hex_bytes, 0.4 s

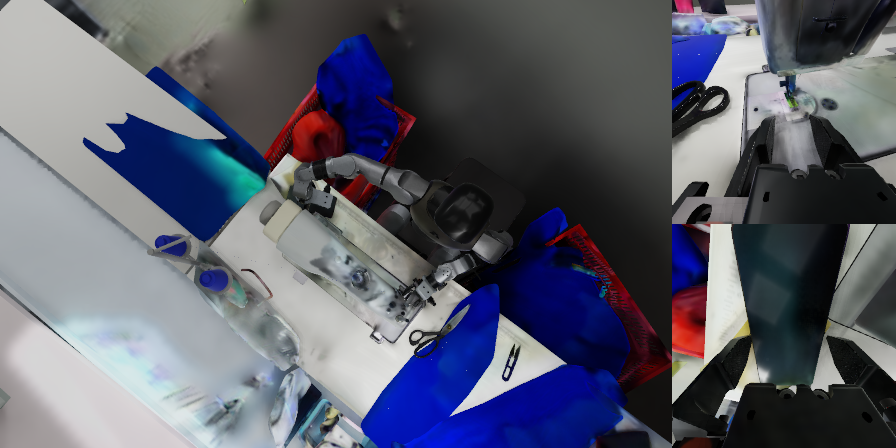R -92 1433 336, 6 100 -1, -26 0 -97, 82. L 233 1428 -12, -71 41 -57, -62 0 78, 37. Camera 1451, 0 98 17, 100 0 0

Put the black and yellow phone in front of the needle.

8008008008068047FB4B98278208E77FF8097F98D4
